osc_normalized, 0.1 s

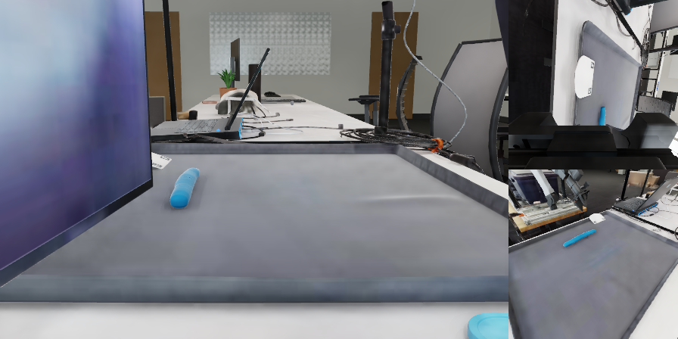R 297 101 106, 65 24 -72, 72 10 69, 52. Camera 572 -838 193, 0 98 -19, 100 0 0

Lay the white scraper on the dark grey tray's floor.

[-0.056, 0.071, -0.013, 0.022, -0.056, 0.027, -0.42]
